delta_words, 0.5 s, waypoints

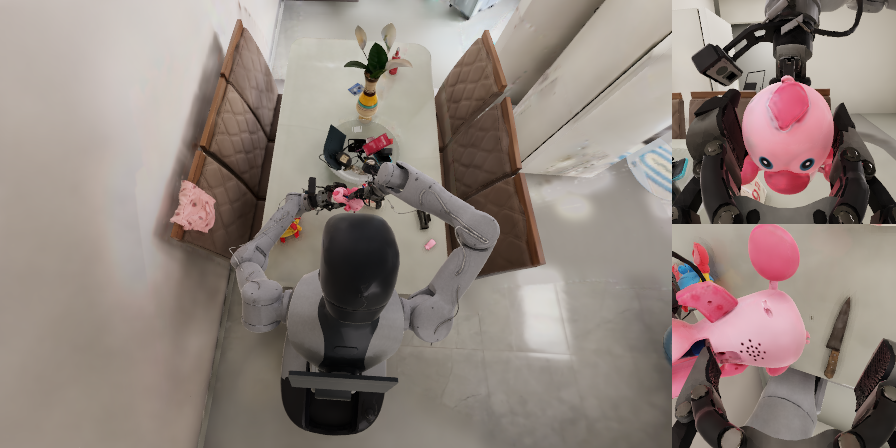R 126 1048 478, -36 93 5, 93 36 -6, 120. L 48 999 481, 89 -46 -1, 0 2 -100, 69. Camera 1272, 1 94 34, 100 -2 0

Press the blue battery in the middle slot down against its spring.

R left 2 up 8 near 2 ccw 1 open 1 L right 4 up 1 near 3 cw 1 close 42
